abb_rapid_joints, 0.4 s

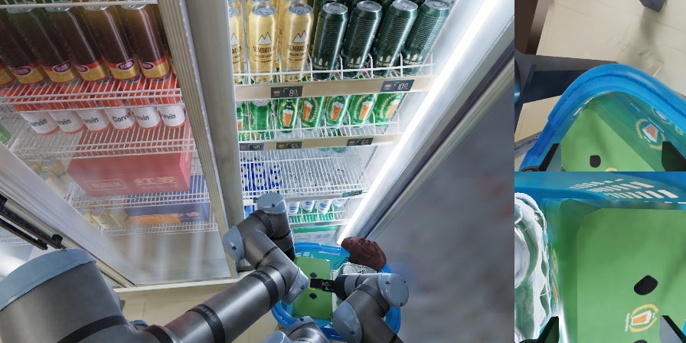R joints 36 -108 157 -131 -66 132, 304 -220 -72, 24 34 -91, 9 92 37, 87. L joints 42 -82 120 -119 -117 195, 296 -99 7, -42 -20 -88, 77 44 -47, 87. Camera 73 2 890, 60 0 -80, -1 -100 0
T_ROB_R: MoveAbsJ [36.4,-108.4,157.2,-130.8,-66.5,132.2], vmax, fine, tool0;
T_ROB_R: g_MoveTo 87.1;
T_ROB_L: MoveAbsJ [42.1,-82.3,120.1,-119.3,-116.7,194.6], vmax, fine, tool0;
T_ROB_L: g_MoveTo 87.4;

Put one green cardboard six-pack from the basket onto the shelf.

T_ROB_R: MoveAbsJ [38.1,-105.5,157.3,-135.3,-66.4,139.0], vmax, fine, tool0;
T_ROB_R: g_MoveTo 87.5;
T_ROB_L: MoveAbsJ [40.4,-78.4,121.7,-125.4,-117.0,192.8], vmax, fine, tool0;
